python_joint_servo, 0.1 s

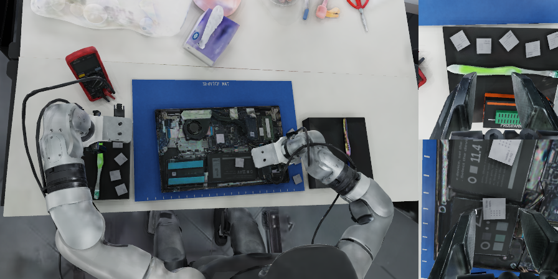R joints -67 -57 62 -9 7 34 72, 267 -108 44, -6 26 -96, 97 23 0, 40. L joints -85 78 -84 42 -29 -15 -86, 295 289 125, -2 -25 -97, -100 0 2, 34. Camera 150 200 858, 20 -20 -96, -3 -98 19
right.servo_j([-1.163, -0.986, 1.081, -0.156, 0.129, 0.598, 1.250])
right.gripper.move(0.040)
left.servo_j([-1.490, 1.368, -1.472, 0.734, -0.502, -0.254, -1.503])
left.gripper.move(0.034)

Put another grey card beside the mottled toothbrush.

right.servo_j([-1.135, -0.979, 1.093, -0.140, 0.117, 0.580, 1.224])
left.gripper.move(0.035)
